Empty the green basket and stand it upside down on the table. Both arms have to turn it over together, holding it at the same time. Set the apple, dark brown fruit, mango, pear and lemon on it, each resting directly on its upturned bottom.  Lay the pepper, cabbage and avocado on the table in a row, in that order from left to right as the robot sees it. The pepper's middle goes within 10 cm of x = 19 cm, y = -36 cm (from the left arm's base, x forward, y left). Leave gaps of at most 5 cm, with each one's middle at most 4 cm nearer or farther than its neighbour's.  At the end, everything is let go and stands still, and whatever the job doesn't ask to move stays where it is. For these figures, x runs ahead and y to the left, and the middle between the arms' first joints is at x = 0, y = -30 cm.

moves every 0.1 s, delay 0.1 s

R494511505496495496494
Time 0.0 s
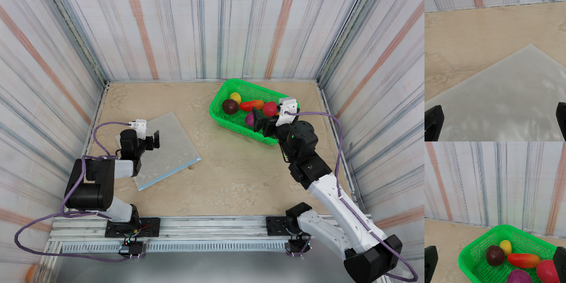C560 R542654374469510595595508530096 L429721392508545589600498492096

R489521510492490492494
R485529513489486489491
R481532514487482487494
R478526511488480487492
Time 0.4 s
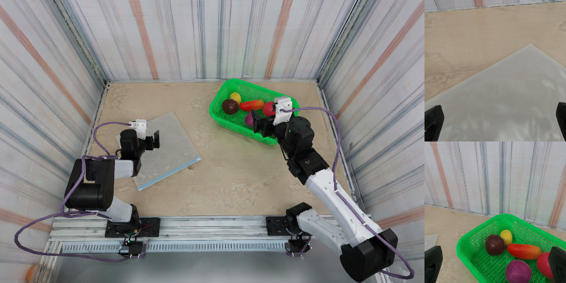C560 R540665379464525590593503537085 L429721392508545589600498492096

R477520509490479488494
R476518508491478488491
R477521509490478488494
R478524509489479488492
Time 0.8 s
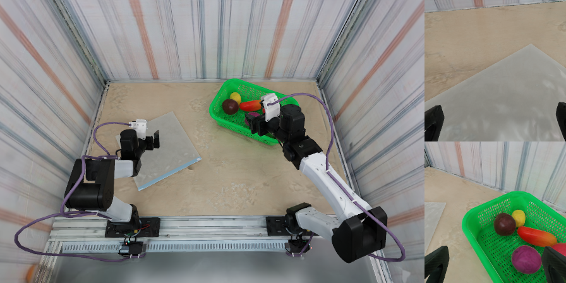C560 R534675383453542578585498553075 L429721392508545589600498492096

R479525509489479488494
R480525508489479488491
R481526509488479488494
R482526508488479488491
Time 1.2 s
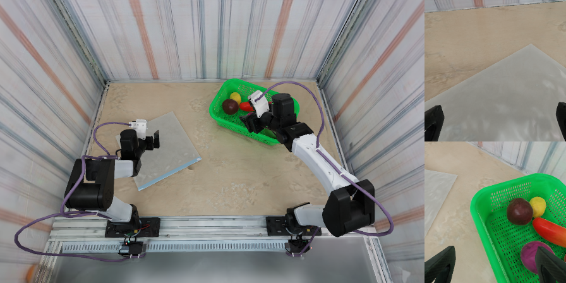C560 R529685388447558562574496567064 L429721392508545589600498492096

R482528508487479488494
R488519502491485491500
R489518500491486492494
R490516498491486493494
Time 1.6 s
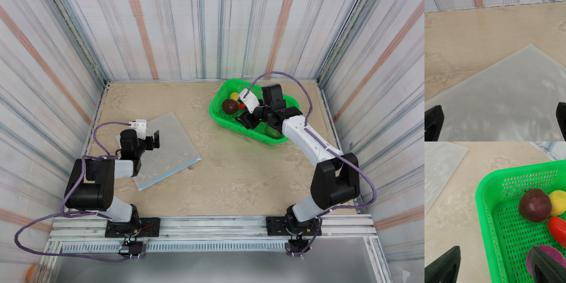C560 R525694391447571547563496578055 L429721392508545589600498492096

R487515503491486493500
R490513499493489496500
R492512496493490496494
R492509495493491497494
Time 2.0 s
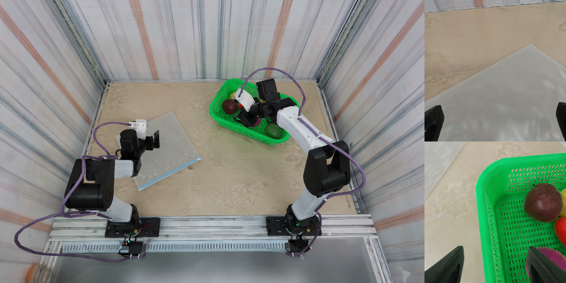C560 R524698394448576539556496582051 L429721392508545589600498492096

R490508498494491497500
R490509497493492498500
R490510495493492498500
R489508495493492498500
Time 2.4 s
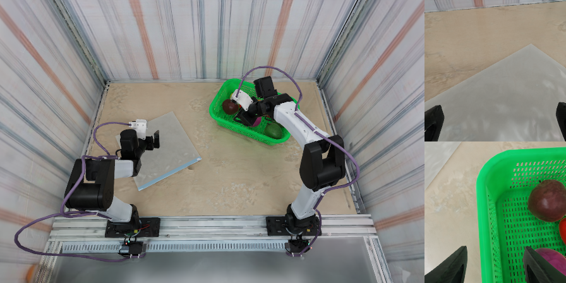C560 R523700396450580534552497585047 L429721392508545589600498492096

R489508495493492498500
R489506494494493499500
R491505493495494500500
R493503492496495501500
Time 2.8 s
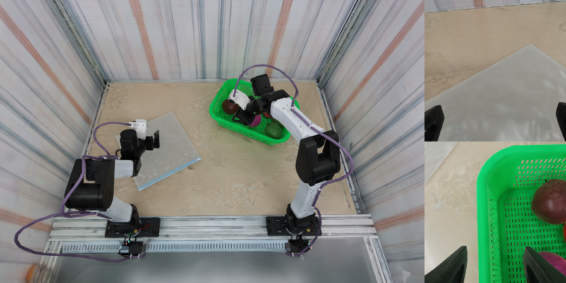C560 R522703396451582529549498587047 L429721392508545589600498492096

R493501493496496501500
R492501494496496502500
R492501494496496502500
R493501494497497502500
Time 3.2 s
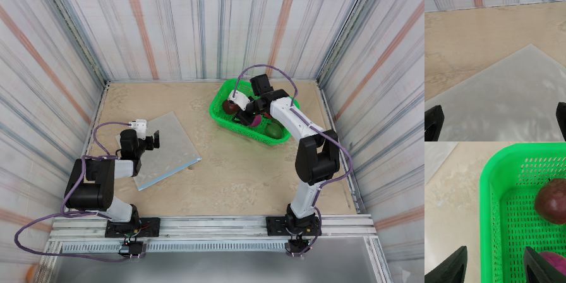C560 R522703396451583527548499588047 L429721392508545589600498492096

R496501495498498501500
R498500497
hold
hold
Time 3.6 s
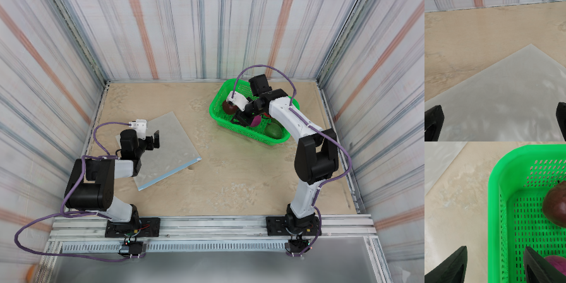C560 R520703394449583524545502589047 L429721392508545589600498492096

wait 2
R499511501
R497523502500499500500
R496535502
R495545502500498499500
R496537502
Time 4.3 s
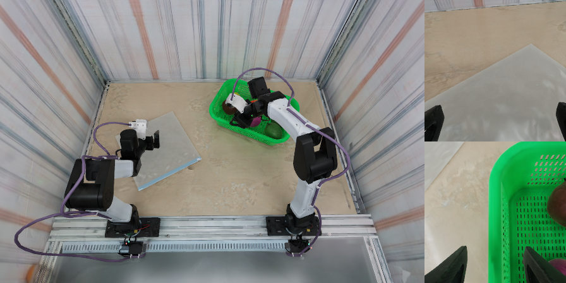C560 R519710394449584522544504589047 L429721392508545589600498492096

R497525504503499500500
R498512506504500501492
R500507505504500501492
R500506503503500501484
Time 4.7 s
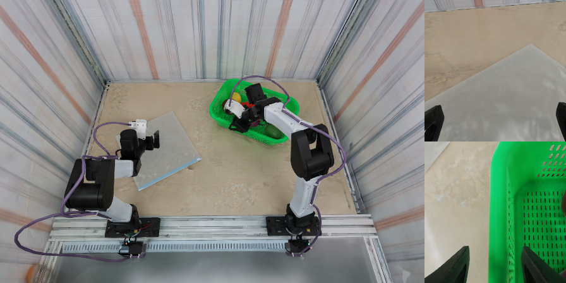C560 R518715395449583522543503590039 L429721392508545589600498492096

R501507501501500500484
R501507500501500500484
R501507500501500500484
R501507500500501500487
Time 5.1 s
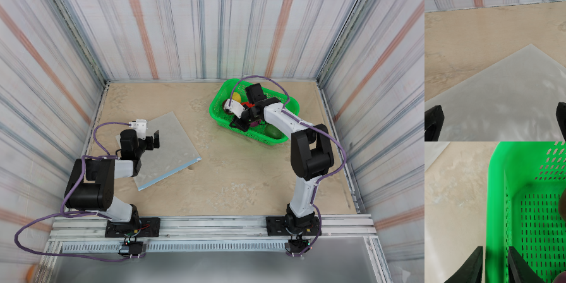C560 R518716395449583523543502590016 L429721392508545589600498492096

R502505500500501500490
R502504500500501500494
R502504500500501499494
R489505503500505499494
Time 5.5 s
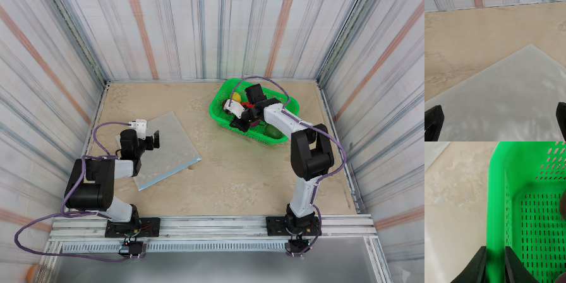C560 R518716395448582523543502590016 L429721392508545589600498492096

R477504506500509499490
R465504509500512499490
R460504511499514499490
R460504514498516498490
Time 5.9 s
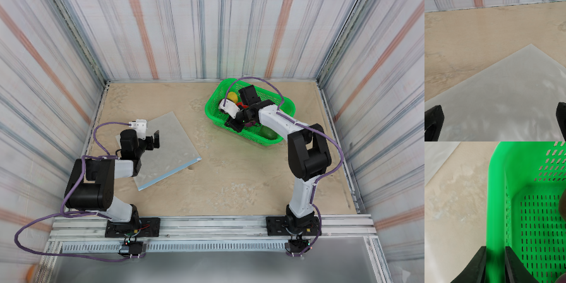C560 R509716396448581527548501588016 L429721392508545589600498492096

R463504516498518497490
R465504517498520497490
R467504516498520497490
R468504516498520497490
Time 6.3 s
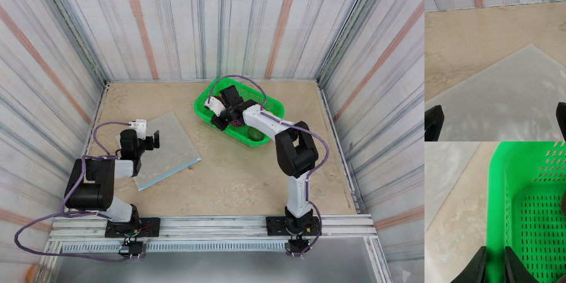C560 R495716400452581533558502581016 L429721392508545589600498492096

R468504515498520497490
R481504511498516497490
R484504508498516496490
R487505507497515496490
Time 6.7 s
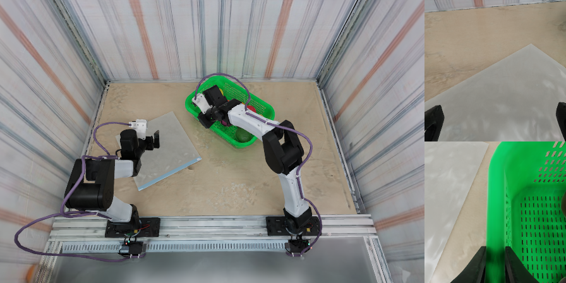C560 R485715403455580538566502575016 L429721392508545589600498492096

R485504508497515496490
R492505505497512496490
R495505503497511496490
R496505502497510496490
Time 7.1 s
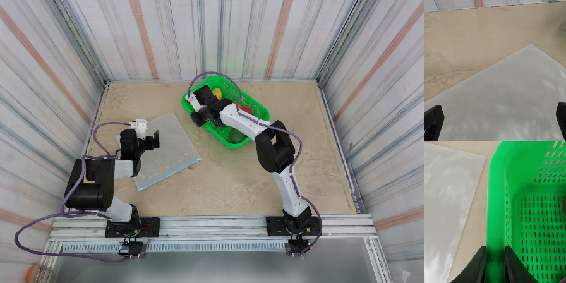C560 R478715406458580542573501569016 L429721392508545589600498492096

R495505502497510496490
R496505501497509497490
R497505500497508497490
R496505500497508497490
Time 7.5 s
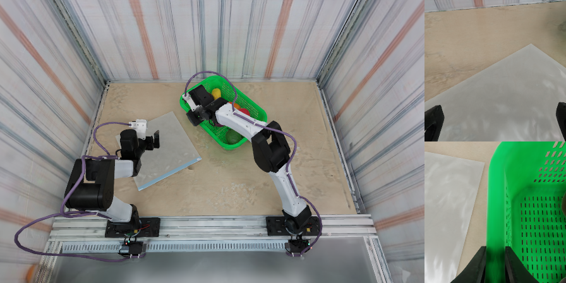C560 R475715407460580544576501565016 L429721392508545589600498492096

R495505500497508497490
R496505500497507497490
R499505499497506496490
R502505498497505496490
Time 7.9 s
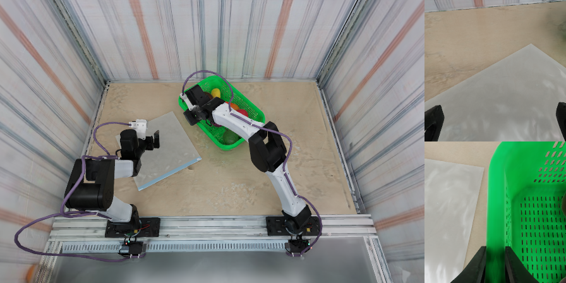C560 R473715408462580546578501562016 L429721392508545589600498492096

R504505497497504496490
R504505496497504497490
R504505496496504497490
R504505496496504497490
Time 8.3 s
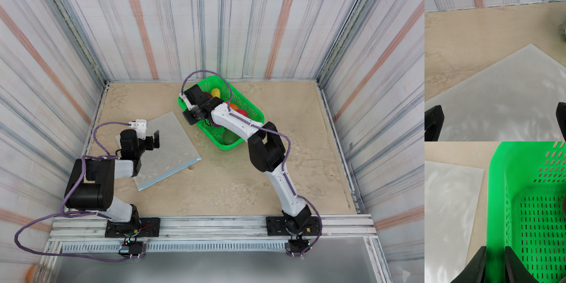C560 R473715408462580546579501562016 L429721392508545589600498492096

R504505496497503497490
R506505495497502497490
R506504496497502497490
R506504496497502497490
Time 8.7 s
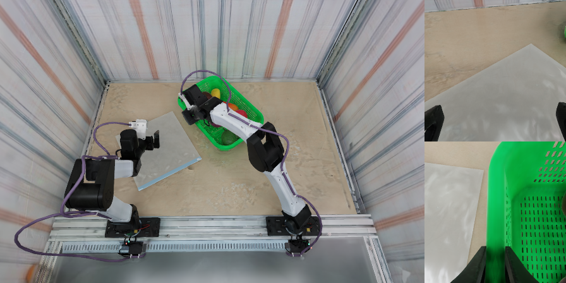C560 R472715408463581546580501561016 L429721392508545589600498492096

R506504497498501498490
R505504499
R505504499
R504504499
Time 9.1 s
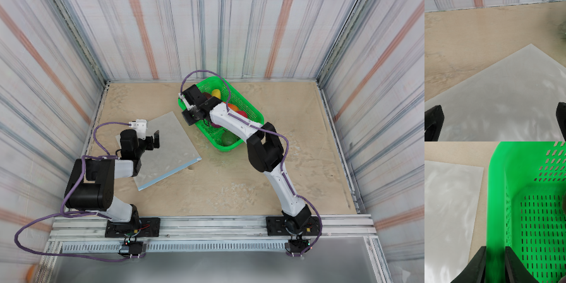C560 R472715407464581546580501560016 L429721392508545589600498492096

R504504499
R504504499
R504504499
R504504499
R504504499
R503504498
R502504498
R502504498
R503504498
R503504498
R502504498
R502504498
R502504499
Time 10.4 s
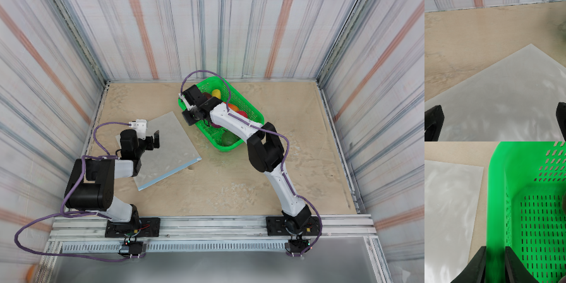C560 R472715407464581546580501560016 L429721392508545589600498492096

R502504499
R502504498499500498526
R501503498499500498526
R500501500500500499519
R491486511506500504500
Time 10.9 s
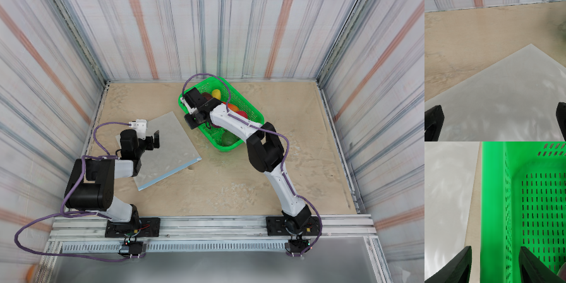C560 R477722403471588539581501559040 L429721392508545589600498492096

R488480515508499506500
R487480515508499506500
R487466515508499506500 L514486497499508501500
R488453513507499506500 L528472495498515501500
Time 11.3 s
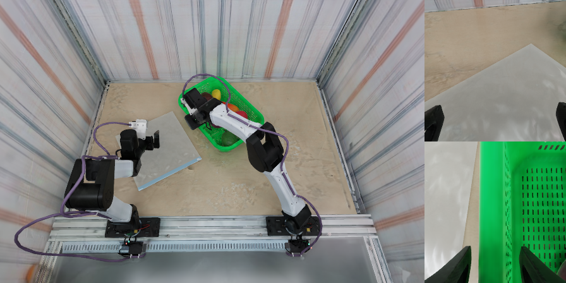C560 R475719404469586541581501559040 L429721392508547588600498492096

R498443508505499504505 L540456493498521501500
R510443501501499501505 L550443496499526501500
R528465495496499496524 L549451493498526501500
R543482494493499493522 L545465488494525502500
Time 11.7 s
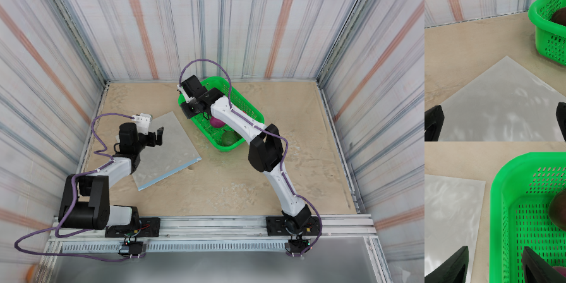C560 R473700408464580547581502559055 L440706391523545586597500474096

R550496493491499492511 L539476485493522502500
R553491491492498493521 L538473486494521502500
R550482488493497495521 L538466487496522501500
R544475487495496498511 L537462488498521501500
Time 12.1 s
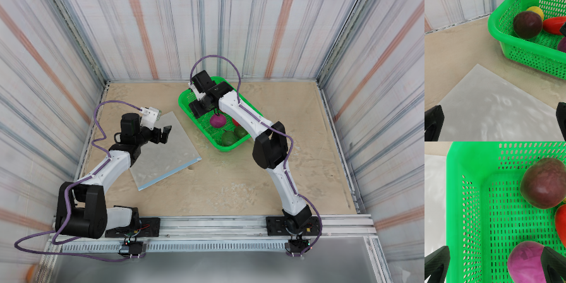C560 R490706409476588540583498556086 L450700389537552576590499457096

R539483487495495499510 L537460487498521500500
R535495487494495498509 L537462485498521500500
R530503487493495498505 L535465485498520500500
R520500488495495499500 L527475487498516500500
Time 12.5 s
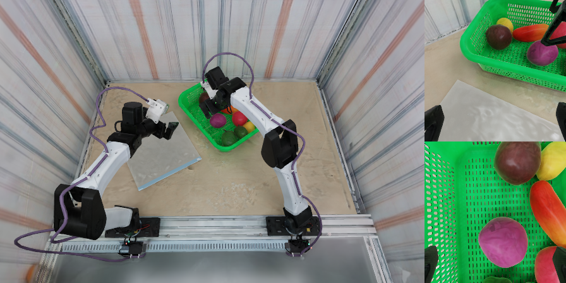C560 R502707409480591535583497556095 L459689387549553569581499442096

R510492488497495501500 L523482488497514500500
R503484489499495503500 L521486489496513501500
R500481489500496504500 L521485491497513500500
R500481489500496504500 L520484491498512500500
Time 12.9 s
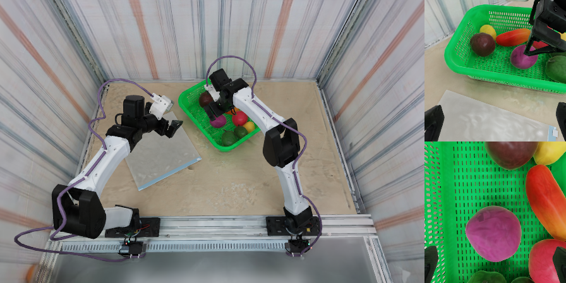C560 R504710408481593532582497557095 L464684385555555563576499434096

R501481490500497504500 L517486492499510499500
R500479491500497504500 L516487492499509499500
R500480493501497504500 L515487493499509499500
R501487495 L515486494499509499500
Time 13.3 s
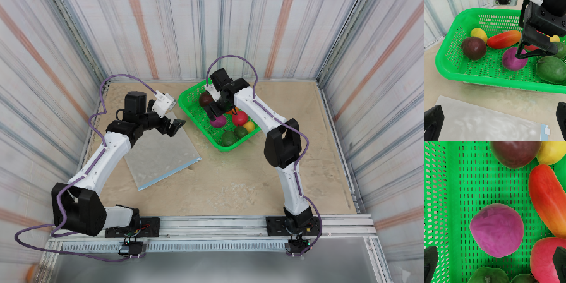C560 R504706407478592532581498559095 L466682384558556559572498431096

R502496497 L515486494499509499500
R502504499 L514488494499508499500
R501507500 L512490494500507499500
R500506500 L510492494500506499500
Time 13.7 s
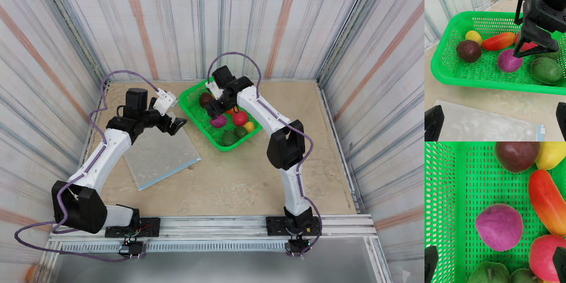C560 R504703406476591533580500560095 L468681384560557556569498428096

R500505500 L509492495500505499500
R500505500 L508492495500505498500
R500505500 L508491496501505498500
R500505500 L507492497501504499500
